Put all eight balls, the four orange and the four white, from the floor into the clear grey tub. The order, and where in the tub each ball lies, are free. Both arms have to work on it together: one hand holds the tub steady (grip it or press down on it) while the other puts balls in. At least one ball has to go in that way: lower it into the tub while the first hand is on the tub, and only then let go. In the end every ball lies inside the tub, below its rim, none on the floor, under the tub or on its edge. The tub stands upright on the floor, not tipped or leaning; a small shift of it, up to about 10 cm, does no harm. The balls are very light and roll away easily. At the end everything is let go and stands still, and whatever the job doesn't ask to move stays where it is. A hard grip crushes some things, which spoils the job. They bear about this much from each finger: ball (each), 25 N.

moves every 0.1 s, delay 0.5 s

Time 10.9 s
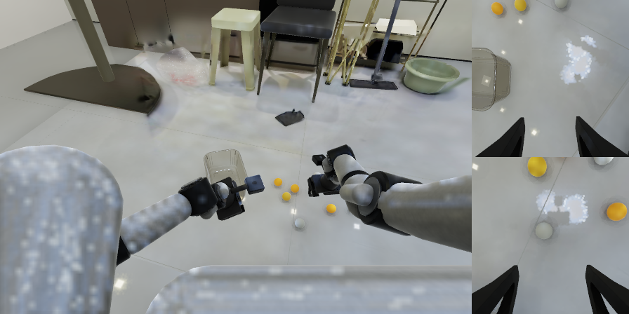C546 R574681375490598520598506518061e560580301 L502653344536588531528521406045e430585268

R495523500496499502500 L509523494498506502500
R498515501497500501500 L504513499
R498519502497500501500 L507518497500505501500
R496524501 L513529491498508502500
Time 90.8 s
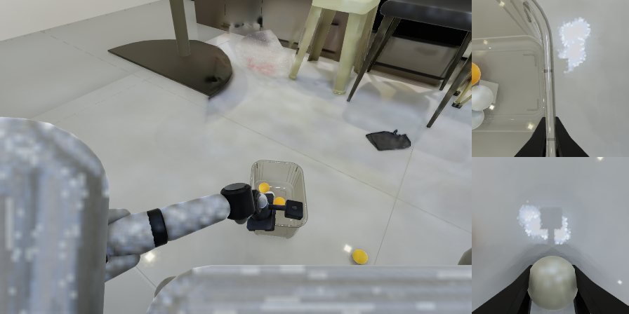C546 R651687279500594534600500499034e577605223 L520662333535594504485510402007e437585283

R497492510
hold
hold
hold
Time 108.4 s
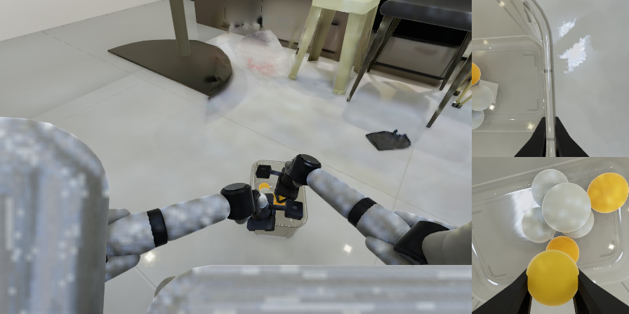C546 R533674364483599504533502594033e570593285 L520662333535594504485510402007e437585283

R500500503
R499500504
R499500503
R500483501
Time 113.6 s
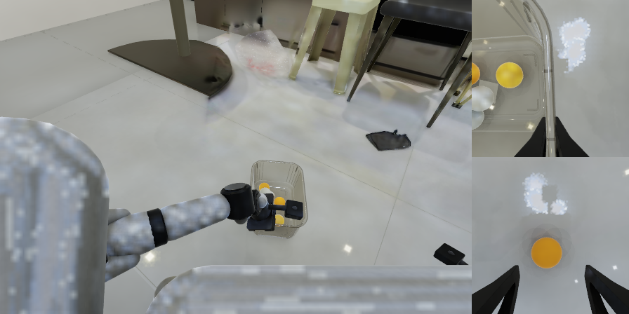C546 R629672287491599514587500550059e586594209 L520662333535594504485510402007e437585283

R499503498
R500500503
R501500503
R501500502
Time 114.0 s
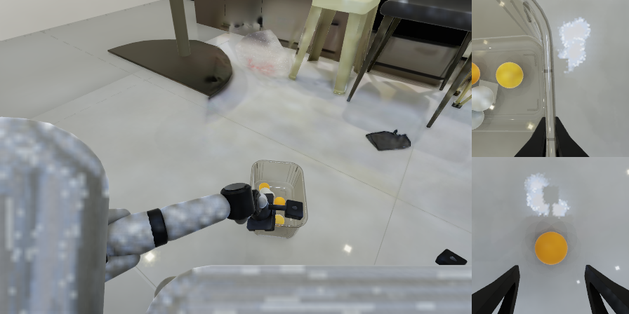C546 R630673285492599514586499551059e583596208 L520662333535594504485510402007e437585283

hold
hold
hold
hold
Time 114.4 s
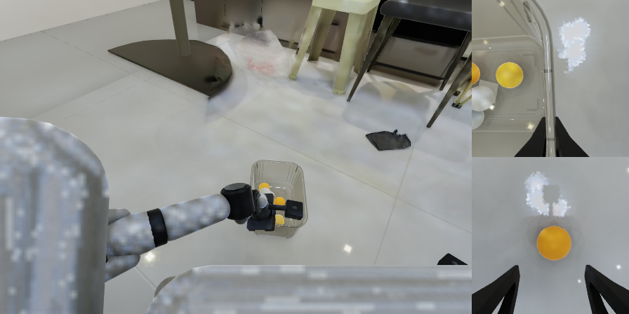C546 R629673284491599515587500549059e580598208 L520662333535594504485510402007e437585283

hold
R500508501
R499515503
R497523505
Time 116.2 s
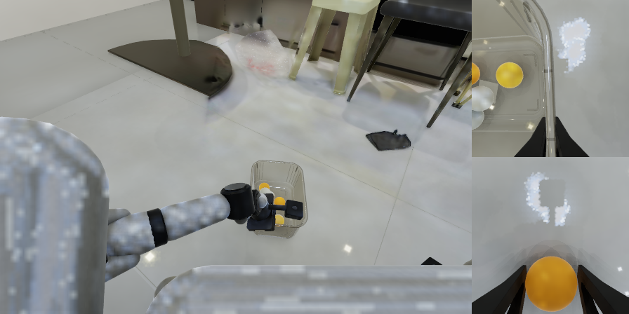C546 R629688287491599514587501550044e577603217 L520662333535594504485510402007e437585283

R500501500500500500495
R500501500500500500495
R498486506500497500506
R496472511501494501500
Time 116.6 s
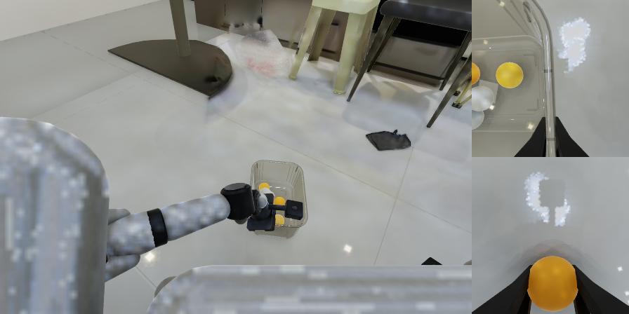C546 R629688287491599514587501550034e577603217 L520662333535594504485510402007e437585283

R494465528502492501500
R491469538501491501500
R491484526500494502500
R497491515501496500500
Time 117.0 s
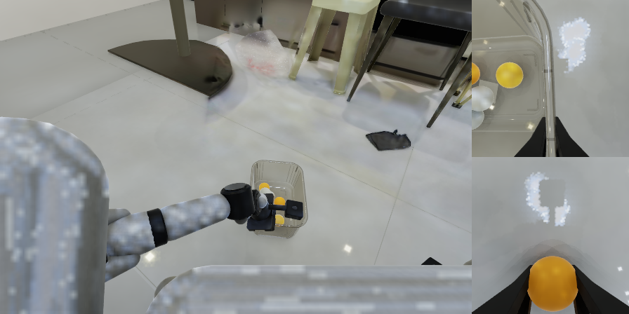C546 R628686287490598514587502550033e578603217 L520662333535594504485510402007e437585283

hold
R499502497e496503500
R499503496e496503500
R498502498
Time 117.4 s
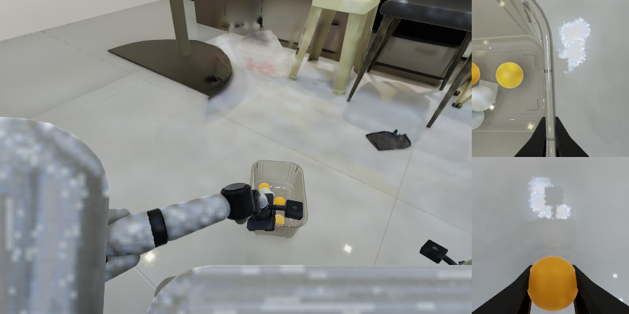C546 R626674299487598516581501558033e580602218 L520662333535594504485510402007e437585283

hold
hold
R493493509500497500500
R486484520500494500500
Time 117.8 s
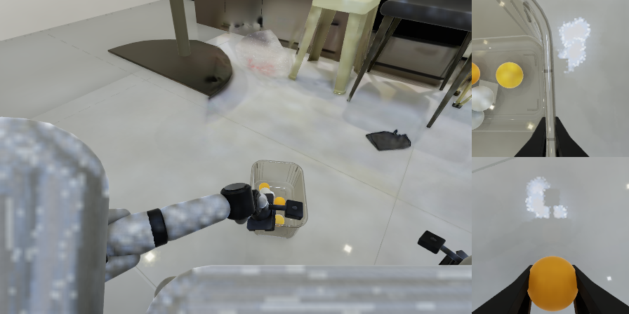C546 R626674300488598515581501559033e581602219 L520662333535594504485510402007e437585283

R489486518500495499500
R487490520500495499500
R483490524500495499500
R477488531501493500500
R480486532501493499500e517495515
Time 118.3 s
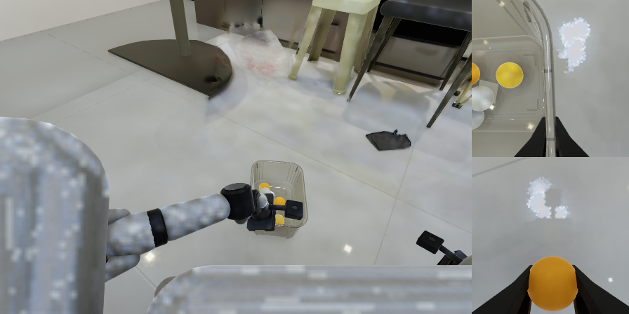C546 R623672301486598514579502561033e581602220 L520662333535594504485510402007e437585283

R480488529500493499500e519493515
R478488529501493499500
R478487530502493499500
R477487529501493499500
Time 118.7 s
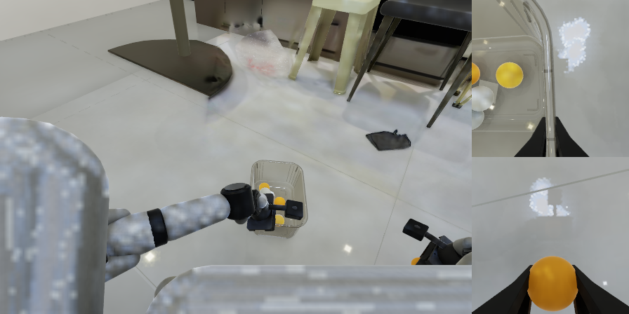C546 R616668310485598513574502567033e584602223 L520662333535594504485510402007e437585283

R478487527501493499500e518491520
R477486527501493499500e519488521
R477486528502493498500
R476486528502493499500
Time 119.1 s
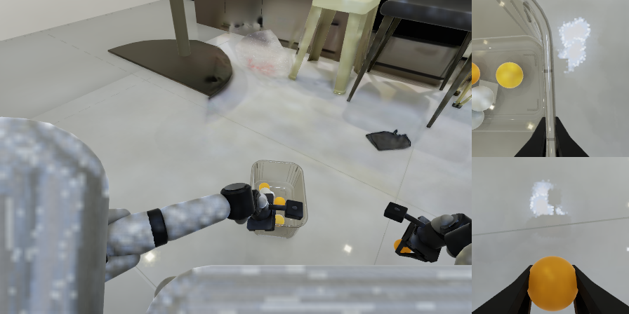C546 R607664320484598511568502574033e590600229 L520662333535594504485510402007e437585283

R476486526502494499500
R475486525501494498500e512488526
R474486523501493499500e513486527
R475485525502493499500
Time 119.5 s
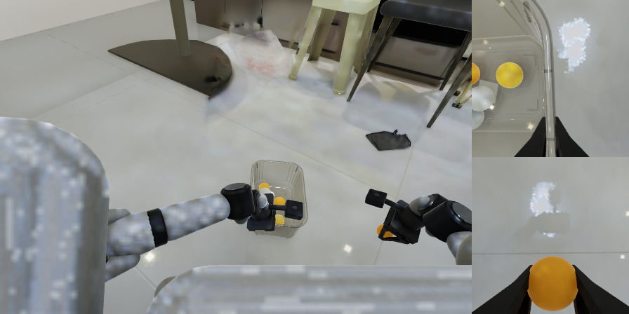C546 R598661328483598509561503579033e594597236 L520662333535594504485510402007e437585283

R475486525502494498500
R473489522501494499500
R474491521501495499500
R472492521501495499500e499490529
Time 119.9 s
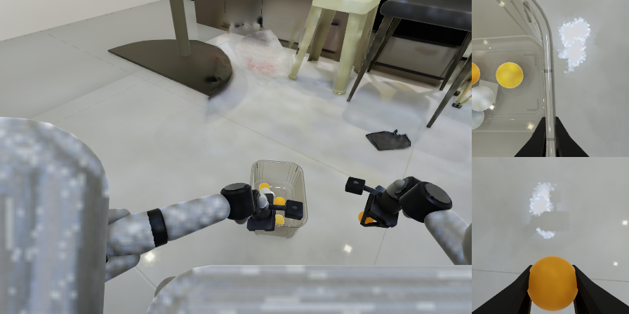C546 R587657336483598507553503585033e597594245 L520662333535594504485510402007e437585283

R470493519501494500500e499489528
R473492521502494500500
R472493521502495499500
R467495518501494499500
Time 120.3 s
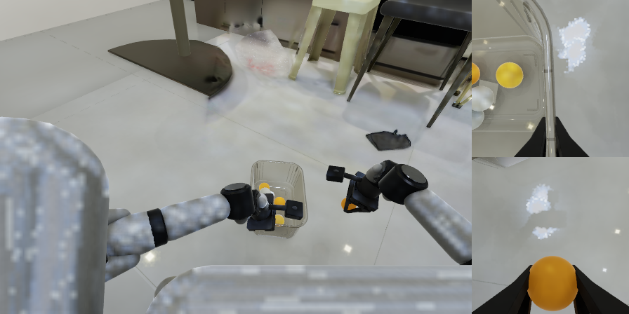C546 R575652345484598507544501590033e598591256 L520662333535594504485510402007e437585283

R466496516500494500500
R468497517501494500500e488494526
R467497516501494500500e488492525
R468503515502494500500
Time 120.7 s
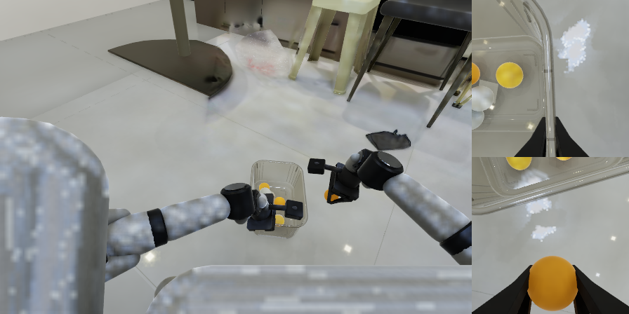C546 R564651351483598505536501593033e597588265 L520662333535594504485510402007e437585283

R468509515502494500500
R469514511501494500500
R476523507501495500500
R484528509502496499500
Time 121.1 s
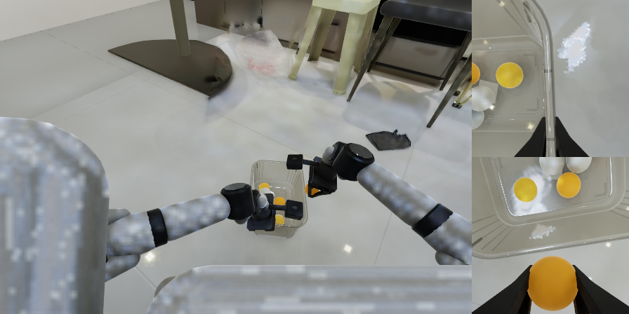C546 R550650355483599503527502596033e591588273 L520662333535594504485510402007e437585283

R489531505501497499500
R490532502
R492534502
R496526499
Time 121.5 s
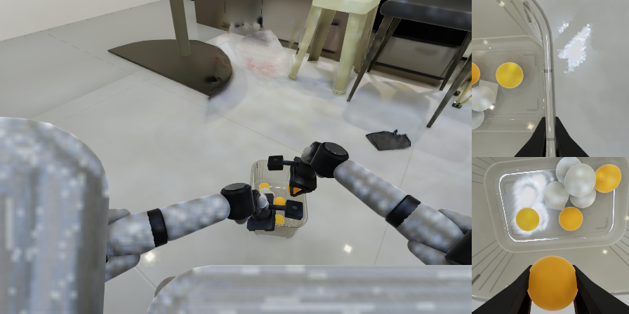C546 R539655359482598501520502598033e584589280 L520662333535594504485510402007e437585283

R498520500
R498519505
R498518504
R498513503
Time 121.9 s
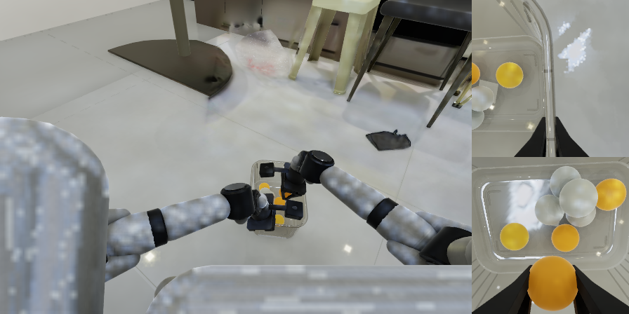C546 R534668361483599502515500599033e577592282 L520662333535594504485510402007e437585283

R498506503501500500521
R499504501501500500521
R500502501501500500514
R500502501e501498503
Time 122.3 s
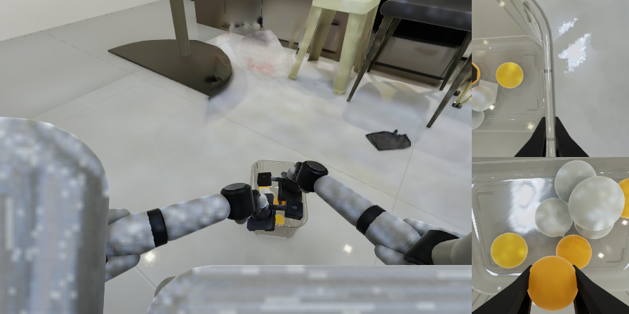C546 R534675361483599502516501599033e573594282 L520662333535594504485510402007e437585283

R501501502e501498503
R500502500
R501500502
R501489501 L500501500500500500538
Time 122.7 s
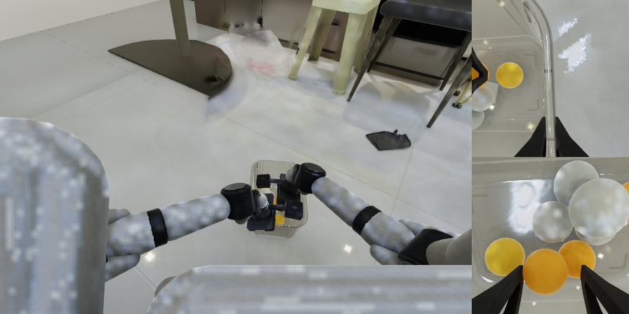C546 R533677361483598502515501599052e572594282 L520662333535594504485510402007e437585283

R503477501 L500501500500500500538
R502465502 L500501500500500500526
R502462502 L500501500500500500507
R502469499
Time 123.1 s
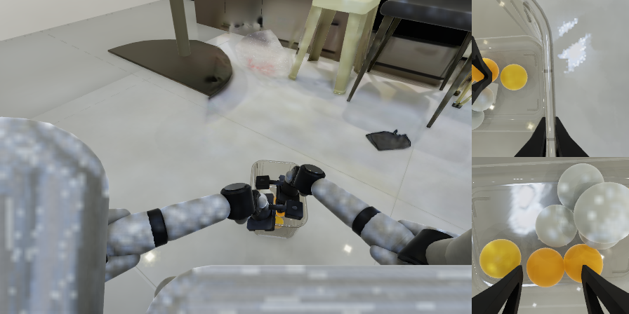C546 R532678361482598502516501599053e572594282 L520662333535594504485510402007e437585283

R504465498502500500500 L497487499
R504458496505500501500 L495472498
R510453496508499501500 L487456498506500497500
R518456493509500501500 L480450497510500495500
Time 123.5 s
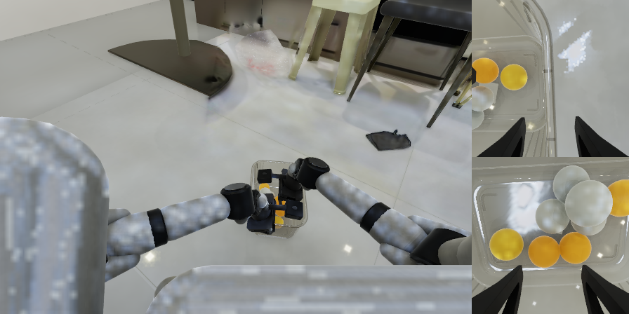C546 R534667362483598503516500599053e577592282 L520662333535594504485510402044e436584283

R524469489507501501500 L469462496510499496500
R525479487506501500500 L464473499509499497500
R514495487e517492487 L477487500506499498500
R504501492e508495496 L491498498
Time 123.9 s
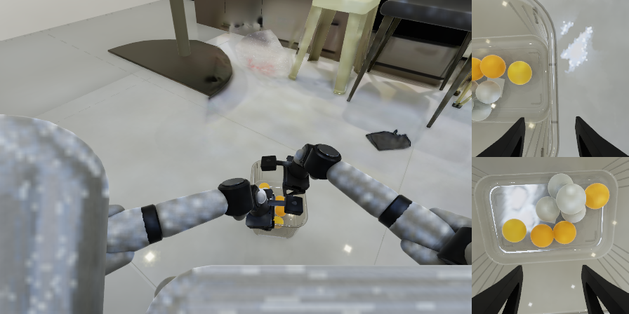C546 R535652361482598509516494599053e585588280 L519654333536593507486512402045e433582282

R500502498 L502501497
R498503498 L502501499
R498502498 L502501499
R498502498
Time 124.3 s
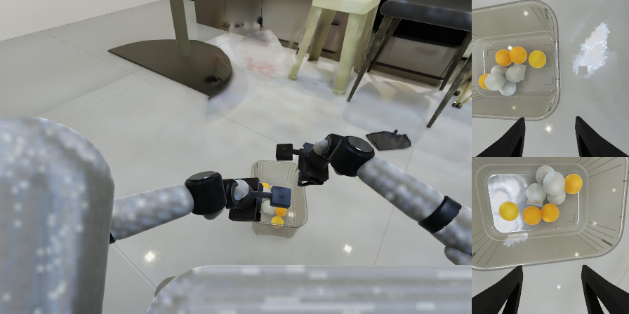C546 R544639358482596520516483597053e595583273 L507639333541589520487527405045e420572276

R498502499 L501501499
R499502499 L501501499
hold
hold
